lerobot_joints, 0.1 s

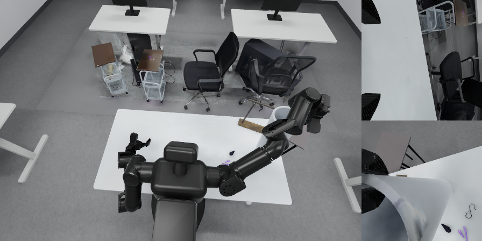R joints -146 -47 167 -37 124 -74 -76, 378 -708 592, 15 -15 -98, 26 96 -11, 20. L joints 28 7 22 -131 -3 40 -37, 381 324 204, 80 -23 -56, -28 -96 -1, 105. Camera -184 -8 1488, 50 3 -86, 7 -100 1
{"right_j1.pos": -146.2, "right_j2.pos": -46.7, "right_j3.pos": 166.9, "right_j4.pos": -37.3, "right_j5.pos": 124.4, "right_j6.pos": -74.4, "right_j7.pos": -76.2, "right_grip.pos": 19, "left_j1.pos": 28.1, "left_j2.pos": 7.0, "left_j3.pos": 22.3, "left_j4.pos": -130.9, "left_j5.pos": -2.7, "left_j6.pos": 39.6, "left_j7.pos": -37.0, "left_grip.pos": 100}

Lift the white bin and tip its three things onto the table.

{"right_j1.pos": -146.8, "right_j2.pos": -47.2, "right_j3.pos": 167.1, "right_j4.pos": -37.6, "right_j5.pos": 124.2, "right_j6.pos": -73.8, "right_j7.pos": -79.4, "right_grip.pos": 0, "left_j1.pos": 28.1, "left_j2.pos": 7.0, "left_j3.pos": 22.3, "left_j4.pos": -130.9, "left_j5.pos": -2.7, "left_j6.pos": 39.6, "left_j7.pos": -37.0, "left_grip.pos": 100}
